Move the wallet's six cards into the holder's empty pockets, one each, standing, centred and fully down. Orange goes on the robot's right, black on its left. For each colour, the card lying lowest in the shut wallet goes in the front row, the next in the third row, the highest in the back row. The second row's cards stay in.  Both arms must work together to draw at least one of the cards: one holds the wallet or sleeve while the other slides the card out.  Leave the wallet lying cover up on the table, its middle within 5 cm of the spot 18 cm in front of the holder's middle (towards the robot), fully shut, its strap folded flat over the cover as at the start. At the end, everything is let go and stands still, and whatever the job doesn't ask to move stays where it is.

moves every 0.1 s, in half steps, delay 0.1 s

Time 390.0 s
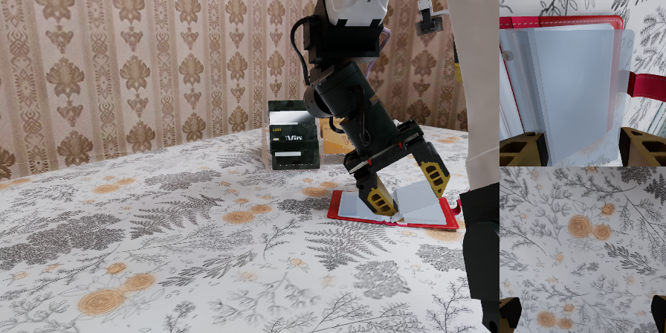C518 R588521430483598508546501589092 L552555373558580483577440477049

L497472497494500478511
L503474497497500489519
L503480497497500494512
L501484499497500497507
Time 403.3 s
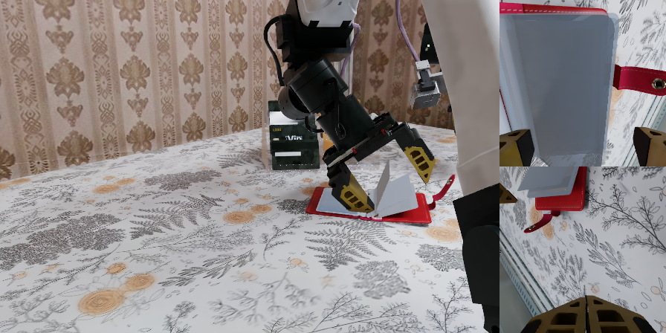C518 R580542402466575444521565573000 L546552375557580483577440476071

L505432456520514552480
L507462454520514552480
L511492456526518554471
L513504468535522557481
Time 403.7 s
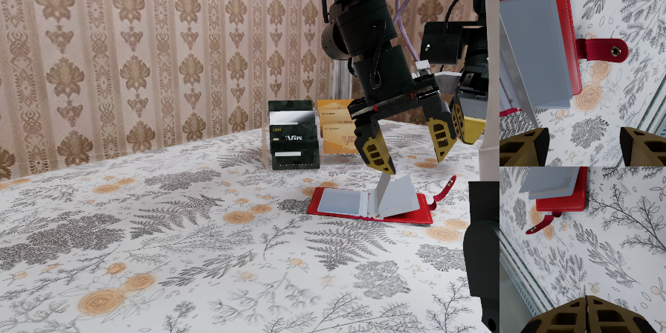C518 R580542402466575444521565573000 L548541371538592488584461464052

L515504478543526559473
L514500488550526560482
L508502500555528559474
L505506507556528557483
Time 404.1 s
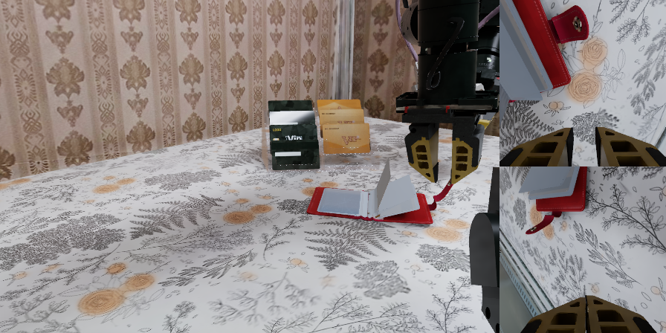C518 R580542402466575444521565573000 L554544362507600500581495441011

L501508520556528552500
L498508528557530547500
R465504479500502500500 L497508538555534543500
R432510459500504500500 L499506545555538540500
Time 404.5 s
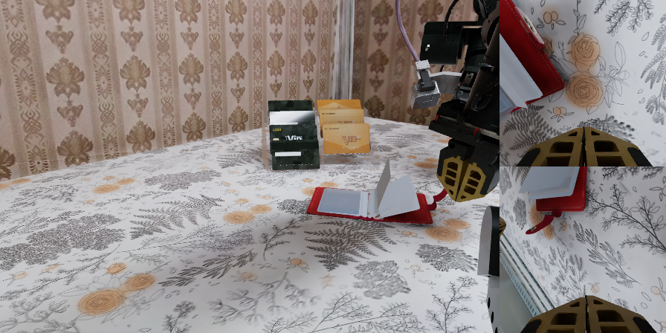C518 R580542401466575444521565573000 L556549359484597520564526428000

R402514441500506500500 L502504551557544539500
R385510445500512503500 L503504552557546539500
R404496474503514508500 L503490547546532527500
R426484500505514513500 L505474545537518513500
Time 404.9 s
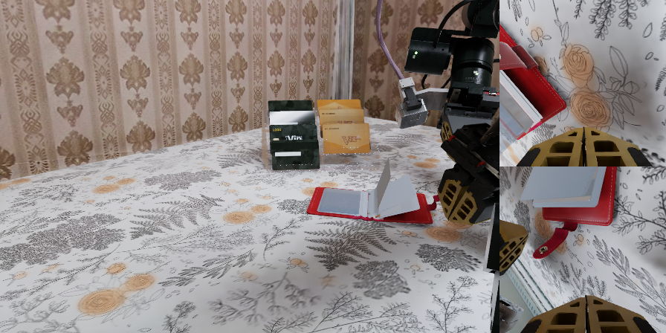C518 R571547390471576441524565572000 L556555361474587541538549421000

R452480513505512513500 L504466542530506503500
R464480515505508510500 L503470530523502502500
R469482512505504510500 L499476518518500501500
R474482511505502510500 L499478513514500499500
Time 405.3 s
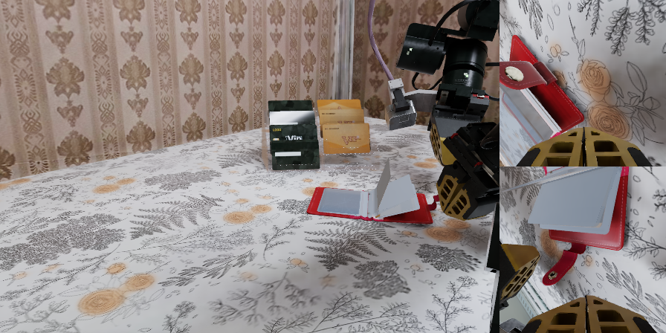C518 R567547389468576443527565571000 L557554365473582550532557424000

R478484509503502508500 L500484508511500500500
R486490506503500506500 L500490506507500498500
R494496503
hold
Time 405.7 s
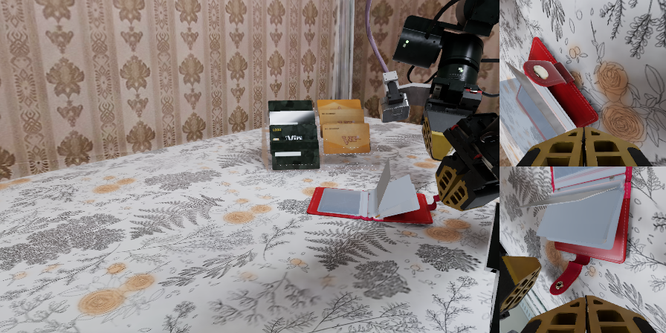C518 R564545391465575444525565572000 L557551366473579555532561427000

hold
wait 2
L492512512500498500500
L485526525
L484536529500496500500
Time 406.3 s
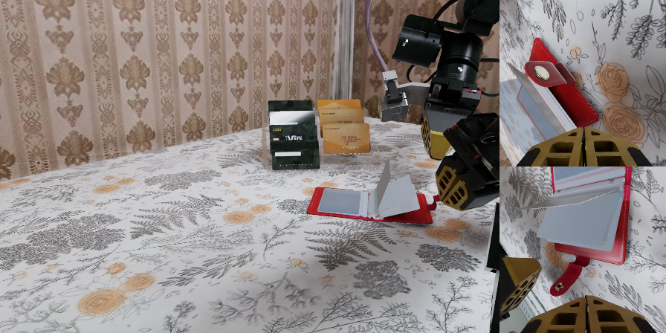C518 R564545391465575445525565572000 L557551367473579555532561428000

L481548529
R491516495 L491550516
R484532488 L496546510
R475546483 L502542504
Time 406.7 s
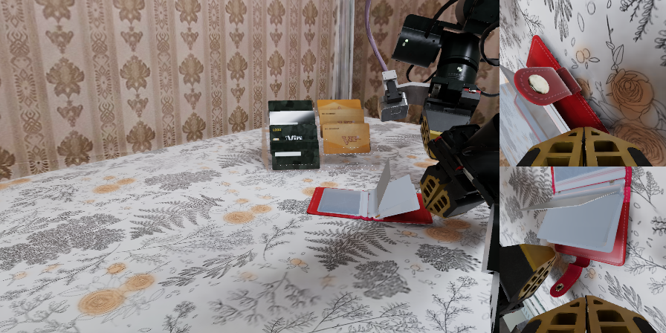C518 R563545391464575445524565572000 L554556371472578556533563429000

R475556480 L502544504
R484542482 L500536503
R494526489 L500528500494500497500
R491514497 L500520500494500497500
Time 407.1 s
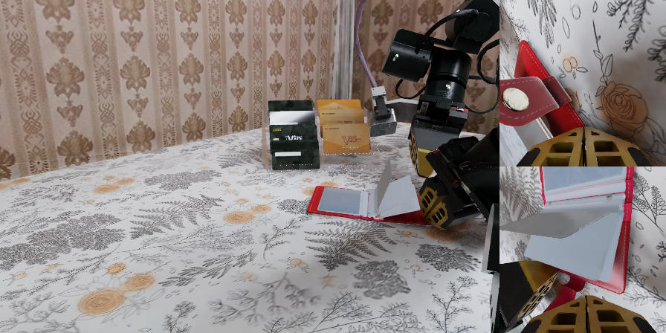C518 R559551389464575445523564573000 L554559371472578557532563430000

R484512499 L499520499493500499500
R477506504 L497522497493500499500
R470496505 L497522497493500499500
R469488507 L500518497493500499500
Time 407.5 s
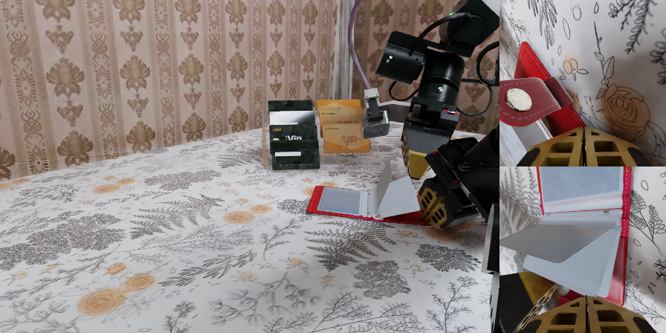C518 R556551390463575445523564573000 L554559372472577557533563430000

R473490505498500493500 L501516496494500497500
R472496507502502489500 L501514496493500499500
R472502507505502486500 L501514496493500499500
R466506510511502485500 L498514496
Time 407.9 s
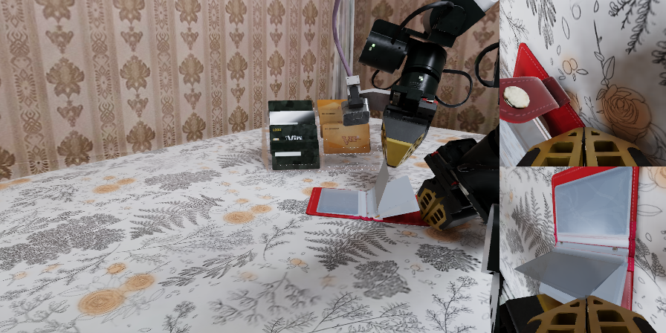C518 R549548392461575446521564574000 L554560372472577557533563430000

R461510510515502484500 L500514497
R459522509516502482500 L500514497
R461530510519504482500 L500514497
R468548511518504481500 L500514497
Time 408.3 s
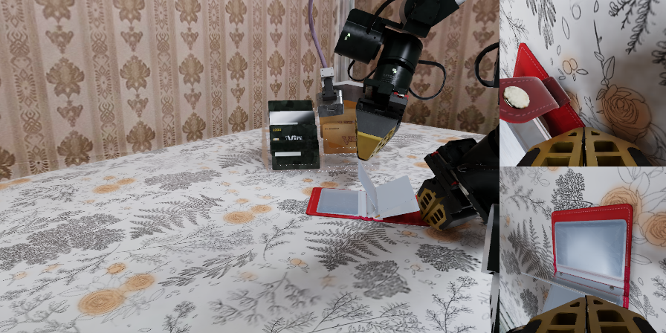C518 R538546395461579453522557579000 L554560372472577557533563430000

R474560511518504481500 L500514497
R485566508512504484500 L500514497
R494568503508504486500 L500514497
R503550500504502490500 L500514497
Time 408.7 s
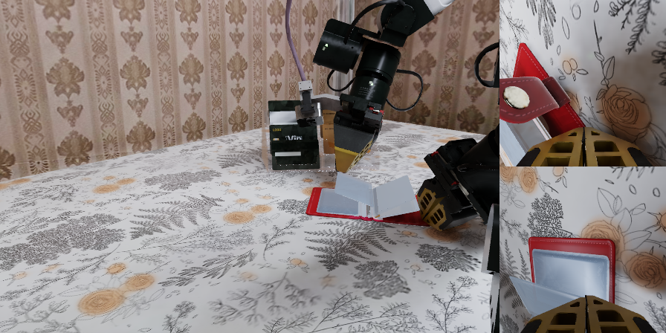C518 R532553398464584460525550583000 L554560372472577557533563430000

R500530497503502494500 L500514497
R504488493 L500514497
R510454490501500496500 L500514497
R511446488 L498514496
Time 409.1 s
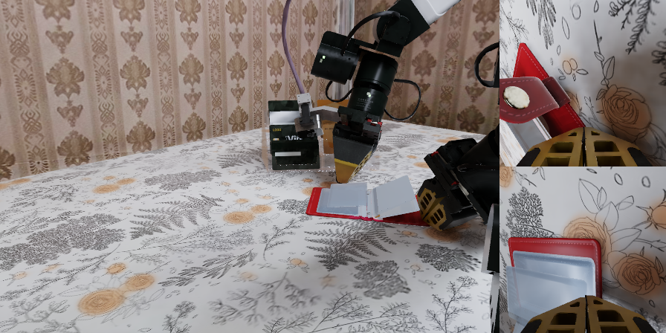C518 R532556398467586461527548583000 L554560372472577557533563430000

R515440478511500488520 L500514497
R519442471522498482520 L500514497
R523452461530498473540 L500514497
R530464459537498466526 L500514497
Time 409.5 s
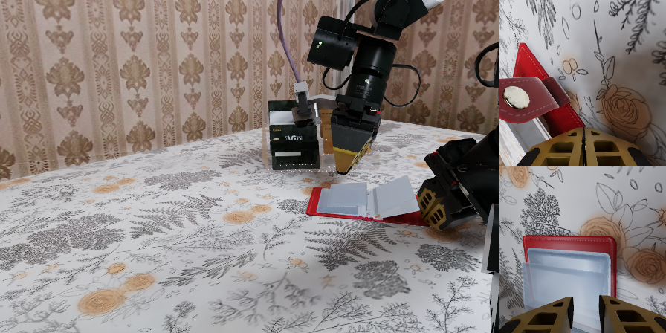C518 R531551395471589466527542586025 L554560372472577557533563430000

R537480466542500460539 L500514497
R543498472546502453526 L498514496
R550526478545504449538 L500514497
R559542484543504445525 L500514497
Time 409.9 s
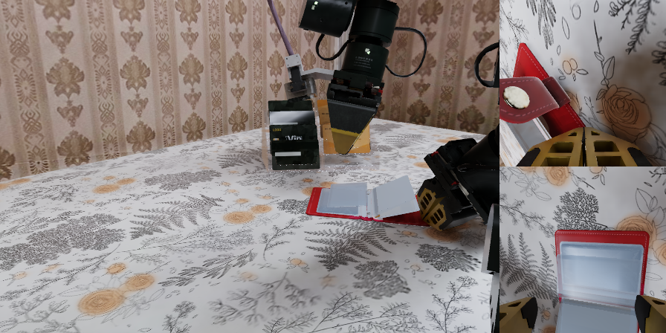C518 R529542387479596482526524594075 L554560372472577557533563430000

R565548498534506455513 L500514497
R561544508524506465500 L500514497
R554538515516506474500 L500514497
R549540512512506478500 L498514496
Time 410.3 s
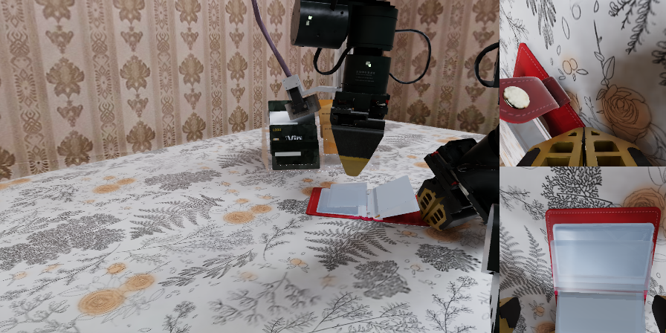C518 R532546383492599494527508596093 L554560372472577557533563430000

R547542511511506480500 L500514497
R544542508508504483500 L500514497
R536538506508504486500 L500514497
R528530505507504490500 L500514497
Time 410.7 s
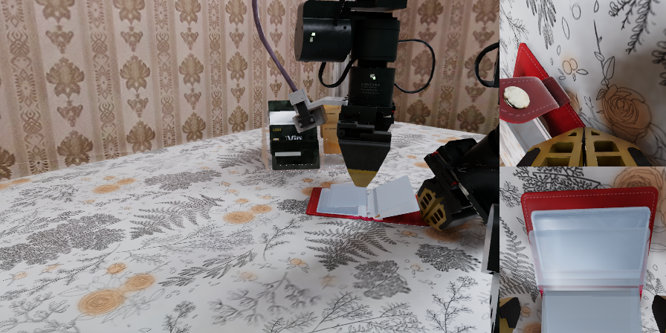C518 R536550385498600497529504596093 L554560372472577557533563430000

R521520503507504493500 L500514497
R521518503507502493500 L498514496
R520514502507502493500 L498514496
R520512502507502493500 L500514497
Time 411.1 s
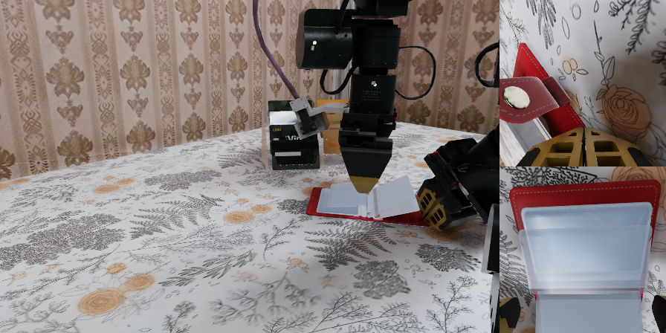C518 R537551385498600497530503595093 L554560372472577557533563430000

R523512502505502491500 L500514497
R523512502505502491500 L500514497
R518510501504502493500 L500514497
R513506501 L500514497
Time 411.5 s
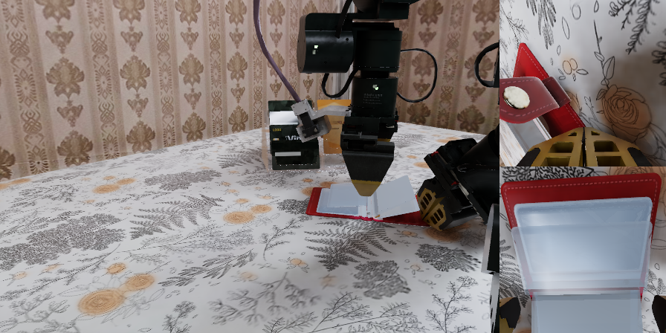C518 R538553385500600498530501595093 L554560372472577557533563430000

R510502501 L500514497
R507500501 L498514496494500500500
R507498501 L500514497
R503496500 L498514496494500500500
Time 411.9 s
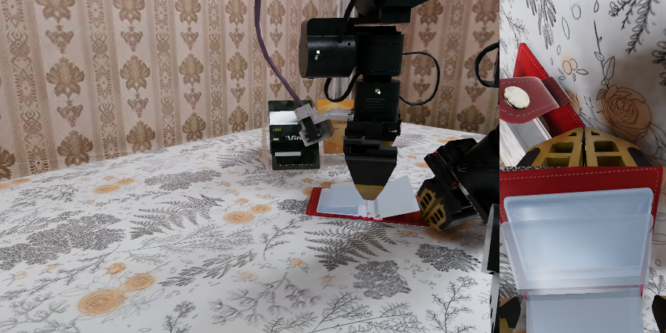C518 R539553385501600500531500595093 L554560372472577557533563430000

R503496500 L500514497493500499500
R503496500 L501514496493500499500
R503496500 L501514496493500499500
L498514496494500500500
L498514496
L500514497494500500500
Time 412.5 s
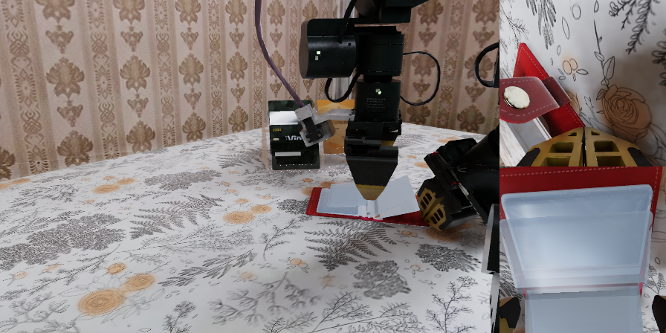C518 R540553385502600500531500595093 L554560372472577557533563430000

L501514496493500499500
L501514496493500499500
L501514496493500499500
L500514497494500500500
L500514497
L500514497
L501514496493500499500
R507476507492502514476 L501514496493500499500
R516454512483506528476 L501514496493500499500
R529454516473510543466 L500514497493500499500
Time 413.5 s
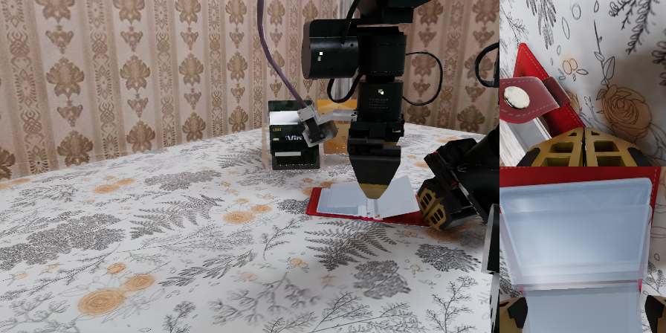C518 R542553385502600499531500595077 L554560372472577557533563430000

R516456515467512559479 L500514497494500500500
R512476514463512566468 L500514497
R505490507461512568479 L498514496494500500500
R499492501460510572469 L501514496493500499500
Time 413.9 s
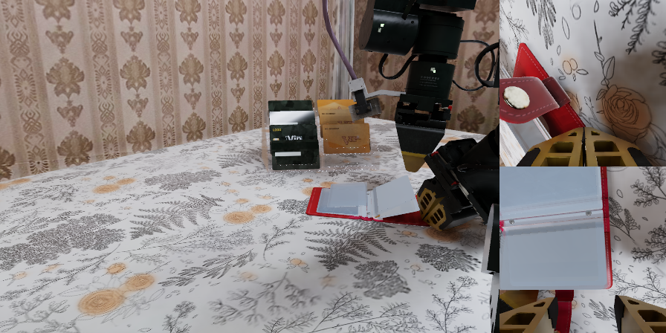C518 R556549389484598488537517591035 L554560372472577557533563430000

R493484502460510575480 L501514496493500499500
R481484496462510574481 L501514496493500499500
R470486491466508569491 L500514497493500499500
R457500485471506563500 L500514497
